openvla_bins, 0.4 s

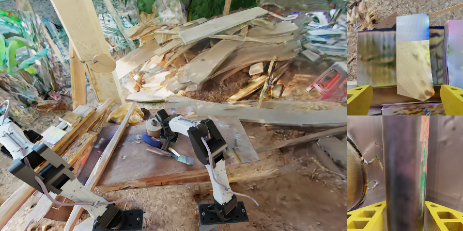R -27 134 950, -5 41 91, 93 36 -11, 33. L -655 146 717, -38 46 80, 40 -70 59, 71. Camera 826, -1 -65 -76

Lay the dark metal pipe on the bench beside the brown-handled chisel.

132 104 115 136 126 132 0 187 135 140 119 145 131 193
